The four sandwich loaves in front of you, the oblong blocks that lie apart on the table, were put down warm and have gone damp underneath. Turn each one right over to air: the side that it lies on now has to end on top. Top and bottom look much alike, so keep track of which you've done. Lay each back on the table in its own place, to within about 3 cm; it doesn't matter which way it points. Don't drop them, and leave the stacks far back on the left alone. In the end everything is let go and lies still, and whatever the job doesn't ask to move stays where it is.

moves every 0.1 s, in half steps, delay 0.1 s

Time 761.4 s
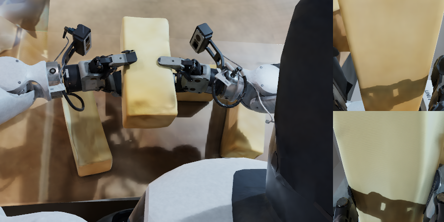C564 R523656351400498504498600499080e645606321 L519656349597496525497400495097e422611271

L503498498500502500460
L503502496498502501460
L503502498500500500460
L503502498500500500460
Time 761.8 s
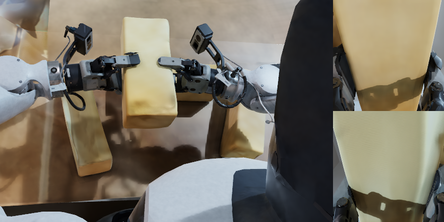C564 R523656351400499504499600499080e645606321 L520655349597496524497400494079e422611271

R498498501500500500523 L503502498
R498498501500500500523 L503502496
R499498498500500500519 L503502496
R502506499
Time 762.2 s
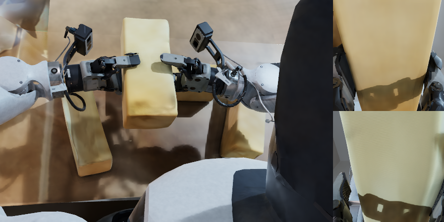C564 R523655351400498504498600500100e645606321 L520656348597496524498400495079e422611271

R503508501
R503506501
R501506502
R519506501
R536504503
R557502507 L500498500500508504490
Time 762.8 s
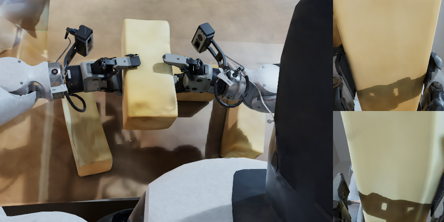C564 R525656351400498504498600500102e647606320 L520656348597497524498400495079e422611271

R568500508 L500500500500514512490
R564500508 L498496508500512512490
R563498506 L497494506503518517490
R567498506 L500496504503524521490
